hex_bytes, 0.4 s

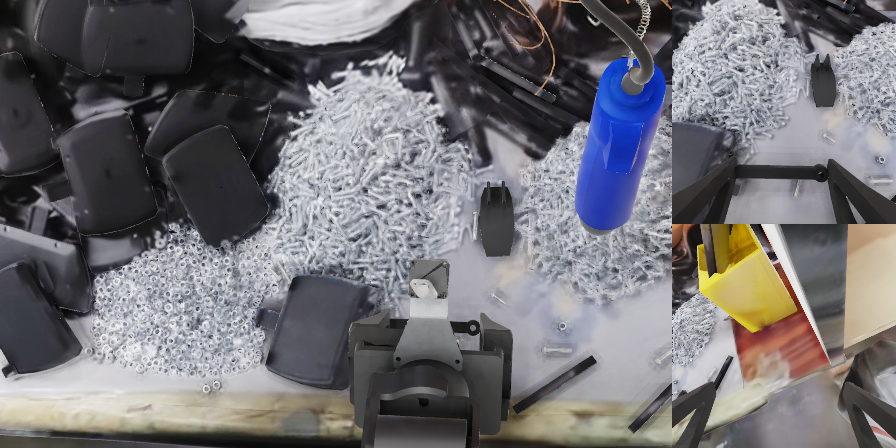R 252 1074 128, 2 63 77, 85 39 -35, 99. L -40 1094 227, 3 74 67, 100 1 -6, 67. Camera 1139, -10 96 27, 99 10 0

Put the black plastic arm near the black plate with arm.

80080080080080080001F6D88447D18308047E3706
